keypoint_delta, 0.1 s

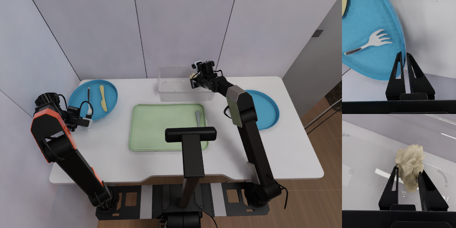R 127 795 746, -31 64 70, 92 1 40, 27. L -433 774 474, 6 88 47, -25 47 -85, 7. Camera 843, -1 84 55, 100 1 0

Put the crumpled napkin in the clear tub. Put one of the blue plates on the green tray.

R501499501526500512476499491 L500500500502497506498504494
